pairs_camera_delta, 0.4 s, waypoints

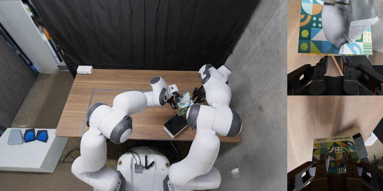R 377 39 1215, -48 64 60, 20 74 -64, 28. L 234 76 1208, 50 52 69, 20 71 -68, 28. Camera 1236, 0 -56 -83

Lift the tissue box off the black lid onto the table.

R: position x=-2 y=-19 z=+31 rotation rx=-2.7 ry=+4.0 rz=+9.6 grip=+1 | L: position x=+44 y=-55 z=+37 rotation rx=+0.5 ry=+6.3 rz=+7.4 grip=+1
